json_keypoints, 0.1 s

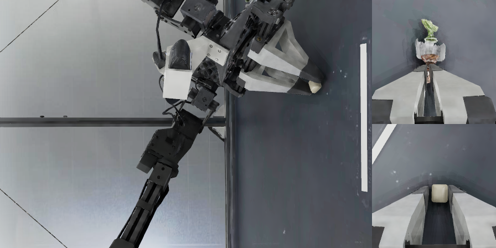R 85 -47 14, -33 56 -76, 87 50 -1, 19. L 286 -168 19, -10 -86 -51, -87 -17 46, 3. Camera -300 1 232, 99 1 -17, -17 1 -99
{"right": {"points": [124.7, -113.4, 105.4, 68.5, -56.3, 13.9, 102.0, -37.1, 13.5]}, "left": {"points": [297.6, -64.9, 79.7, 275.7, -169.6, 24.3, 295.4, -165.8, 13.8]}}

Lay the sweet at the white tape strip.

{"right": {"points": [124.6, -113.4, 105.4, 71.1, -54.8, 13.9, 99.2, -38.7, 13.5]}, "left": {"points": [296.3, -64.7, 76.0, 275.4, -169.1, 19.7, 293.4, -165.6, 10.2]}}
